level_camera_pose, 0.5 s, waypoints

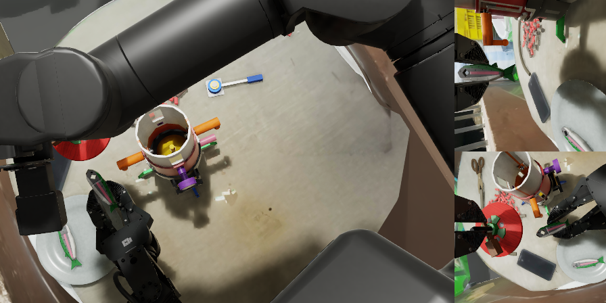R -230 670 191, -3 97 26, -99 0 -13, 12. L -216 831 109, -50 49 71, -84 -6 -55, 26. Camera 1005, 0 98 22, 100 0 0
R442667298497597526401500487012 L446708277450549571416494445026

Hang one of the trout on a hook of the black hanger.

R442667298497597526401500487000 L453698283440517578421499439000
